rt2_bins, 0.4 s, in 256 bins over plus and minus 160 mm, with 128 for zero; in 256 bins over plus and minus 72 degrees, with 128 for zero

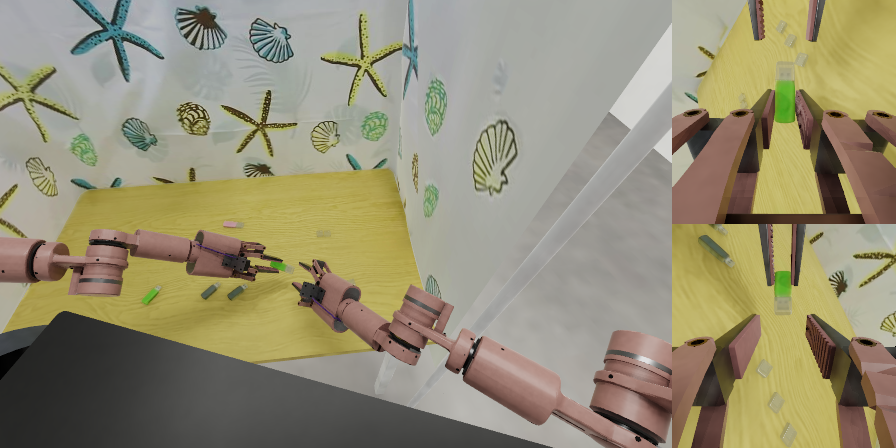R 408 190 89, 53 68 -51, 78 -14 62, 41. L 420 263 88, 44 -58 -68, -78 13 -62, 19. Base. Head 15 50. Camera 59 18 728, 62 16 -77, 25 -97 0

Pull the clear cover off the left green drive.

0 132 139 126 128 128 129 124 128 128 128 128 128 128 216 128 128 128 128 128
